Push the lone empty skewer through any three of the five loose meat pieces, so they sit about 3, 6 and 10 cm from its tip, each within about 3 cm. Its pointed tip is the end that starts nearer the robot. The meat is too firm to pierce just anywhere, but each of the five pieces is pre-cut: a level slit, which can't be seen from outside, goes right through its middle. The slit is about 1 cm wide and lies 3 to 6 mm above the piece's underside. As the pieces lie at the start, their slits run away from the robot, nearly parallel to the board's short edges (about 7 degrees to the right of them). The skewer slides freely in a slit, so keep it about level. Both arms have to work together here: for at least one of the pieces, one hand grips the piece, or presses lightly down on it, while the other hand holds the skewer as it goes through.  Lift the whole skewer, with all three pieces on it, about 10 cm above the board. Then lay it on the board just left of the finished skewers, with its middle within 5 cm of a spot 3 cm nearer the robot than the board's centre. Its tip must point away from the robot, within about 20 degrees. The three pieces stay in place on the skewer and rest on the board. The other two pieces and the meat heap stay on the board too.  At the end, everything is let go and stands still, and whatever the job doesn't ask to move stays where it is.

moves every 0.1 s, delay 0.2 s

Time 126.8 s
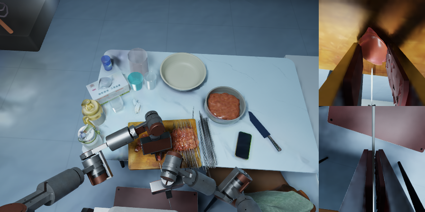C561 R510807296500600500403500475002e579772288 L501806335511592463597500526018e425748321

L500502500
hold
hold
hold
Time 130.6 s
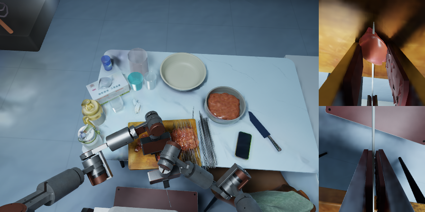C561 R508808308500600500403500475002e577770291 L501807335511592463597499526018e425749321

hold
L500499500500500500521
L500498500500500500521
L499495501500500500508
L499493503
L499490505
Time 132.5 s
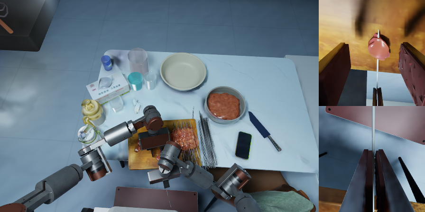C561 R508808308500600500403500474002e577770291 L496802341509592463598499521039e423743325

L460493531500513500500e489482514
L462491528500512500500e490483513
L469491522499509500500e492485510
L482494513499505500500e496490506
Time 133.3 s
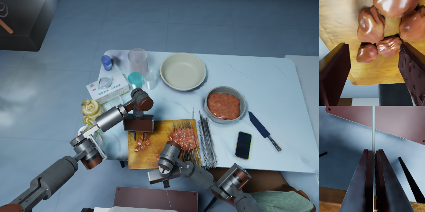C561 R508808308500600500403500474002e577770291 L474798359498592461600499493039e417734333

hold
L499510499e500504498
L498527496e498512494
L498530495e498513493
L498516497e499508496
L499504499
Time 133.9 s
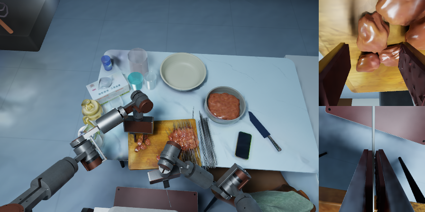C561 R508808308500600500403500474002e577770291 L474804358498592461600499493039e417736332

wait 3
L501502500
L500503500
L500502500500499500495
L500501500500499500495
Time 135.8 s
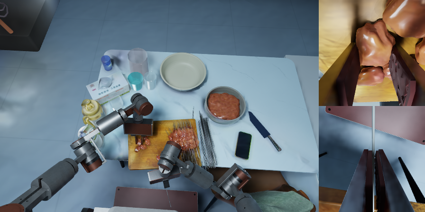C561 R508808308500600500403500474002e577770291 L473807358498592461600499494023e417738331

L500488500
L500487501e495492506
L500493501e496493505
hold
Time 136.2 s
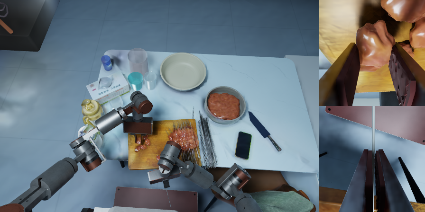C561 R508808308500600500403500474002e577770291 L473802358498592461600499494023e416737332

hold
hold
L506501498500498500500e502502499
L519504492501493500500e508505495
L535506486501487500500e515509491
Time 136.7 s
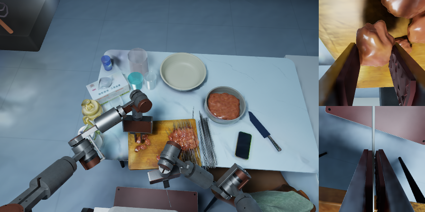C561 R508808308500600500403500474002e577770291 L473800358498592461600500495023e416735332

L546506482500484500500e521510489
L548504481500484499500e522510488
L541503483499486499500e518509489
L525501489499491500500e511505493
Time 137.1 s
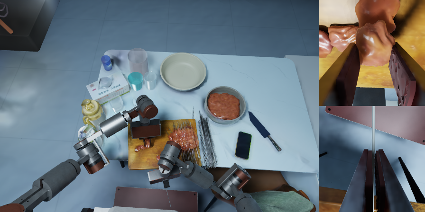C561 R508808308500600500403500474002e577770291 L488803352506592462599500515023e421738329

L510500495500497500500e504502497
L502500499
hold
hold
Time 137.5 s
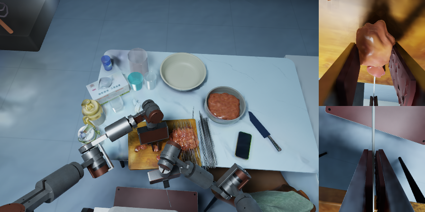C561 R508808308500600500403500474002e577770291 L497803347510592462596500526023e425740326

hold
L500502499
L500504500
L500504500
L500504500
L500504500e496497504
L500503500e495496504
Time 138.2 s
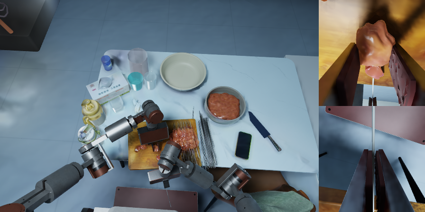C561 R508808308500600500403500474002e577770291 L497804347511592462596499527023e425741326

L499502500
L500502500
L500502500
L500502500
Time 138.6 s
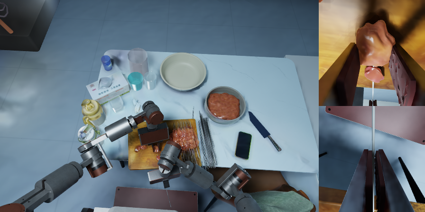C561 R508808308500600500403500474002e577770291 L497805347511592463597499526023e425740327

L500502500
L500502500
L500502500
L500503500
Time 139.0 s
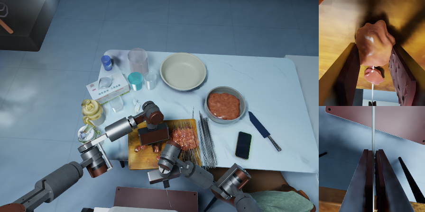C561 R508808308500600500403500474002e577770291 L497806347511592462596499526023e425740327

L500503500
hold
L500501500
L500502500
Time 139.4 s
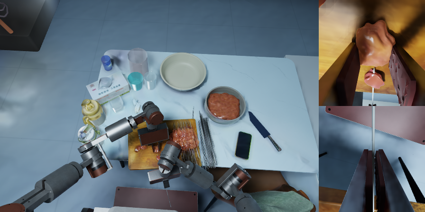C561 R508808308500600500403500474002e577770291 L497807347511592462596499527023e425740327

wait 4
R500500501
hold
R499499502
R499500503
R498500505
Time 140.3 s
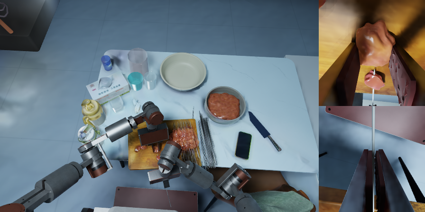C561 R508808308500600500403500475002e577770291 L497807347511592462596499527023e425740327

R498500507
R497499508
R497500509
R498500506
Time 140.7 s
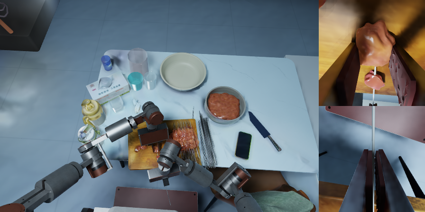C561 R507808311501600500403500475002e576769292 L497807347511592462596499527023e425740327

R499500505
R498500506
R498500507
R498499507
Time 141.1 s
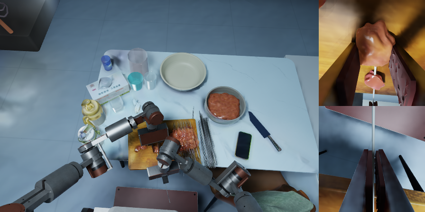C561 R506808313501600500403500475002e576768293 L497807347511592462596499527023e425740327

R498499506
R498500505
R499500505
R499500505
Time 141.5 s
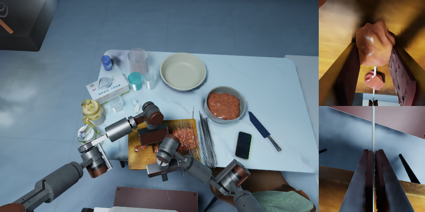C561 R506808316501600500403500475002e575767295 L497807347511592462596499527023e425740327

R498500504
R499500503
R499500503
R499500503
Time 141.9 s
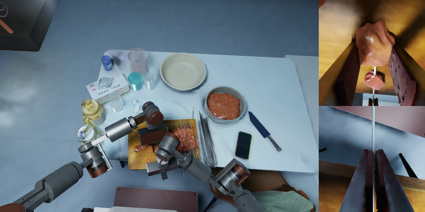C561 R505808318501600500403500475002e575766296 L497807347511592462596499527023e425740327

R499500503
R499500503
R499500502
R499499502
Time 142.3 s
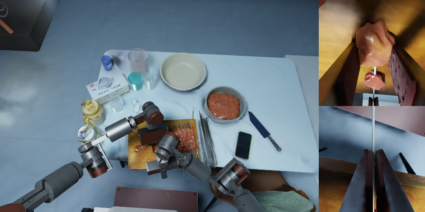C561 R505808319501600500403500475002e575766296 L497807347511592462596499527023e425740327

R499499503
R499500503
R499500502
R500500502
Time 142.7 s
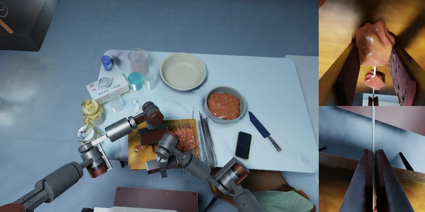C561 R505808320501600500403500475002e574765297 L497807347511592462596499527023e425740327

R500500503
R499500503
hold
hold
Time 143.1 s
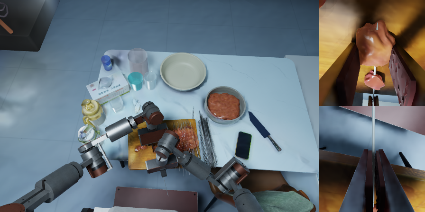C561 R504808321501600500403500475002e574765297 L497807347511592462596499527023e425740327

hold
hold
L500499500500500500516
L500498500500500500516
L499496502500500500506
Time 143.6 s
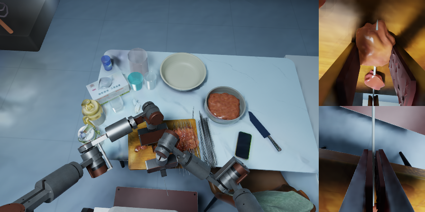C561 R504808321500600500403500475002e574765297 L497807347511592462596499527028e425740327

L499493504
L499490505
L498488505
L498488505
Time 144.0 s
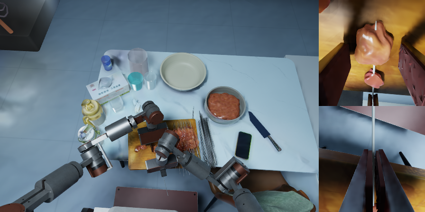C561 R504808321500600500403500475002e574765297 L497806348511592463596499526039e425739327

L499493503
L500498501
hold
hold
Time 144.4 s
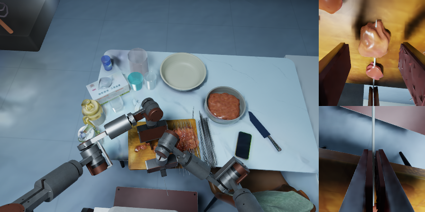C561 R504808321500600500403500475002e574765297 L496803350511592463596500526039e425737329

L498499501500502500500e500497502
L491497506500508500500e499490506
L483495512500514500500e499481511
L477491516501517500500e499475513
L476489517500516501500e499474513
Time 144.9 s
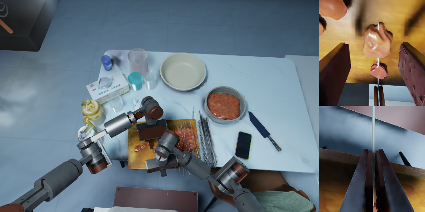C561 R504808321500600500403500475002e574765297 L494801352508592462598499518039e425734330

L478490516500513501500e501476511
L488492510500508500500e500485506
L495497505e500494502
hold
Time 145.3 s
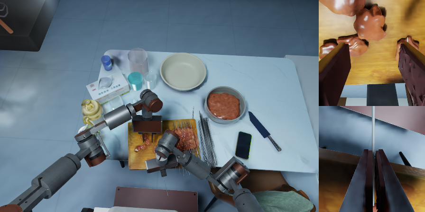C561 R504808321500600500403500475002e574765297 L486798358499592461600499496039e425725335

hold
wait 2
L501509498e499503499
L502527495e500506498
L501531494e500507497
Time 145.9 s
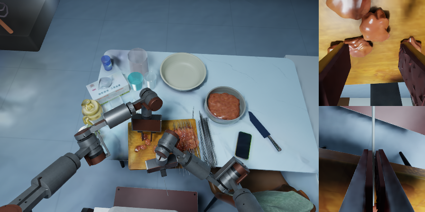C561 R504808321500600500403500475002e574765297 L484798359498592461600500494039e425724335

L500516496e499504499
L500504499
hold
hold
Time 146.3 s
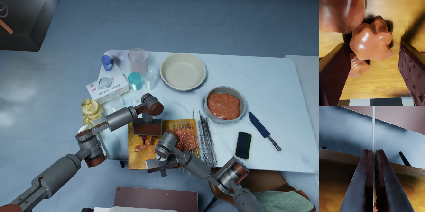C561 R504808321500600500403500475002e574765297 L485806357498592461600500494039e425726334

hold
L500502500
L500503500
L500502500500500500495
L500501500500500500495e502507496
L500500500500500500491e501507496
